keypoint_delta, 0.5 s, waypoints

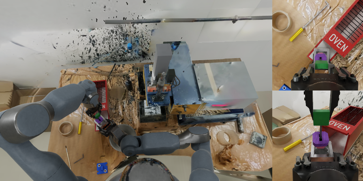R -206 1107 359, -61 55 58, 69 1 72, 60. L -221 1005 370, 0 100 -2, 69 2 72, 34. Camera 1187, 0 88 47, 100 -1 0

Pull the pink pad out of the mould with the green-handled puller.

R500500499529501532471499472 L502428501477500479524502528
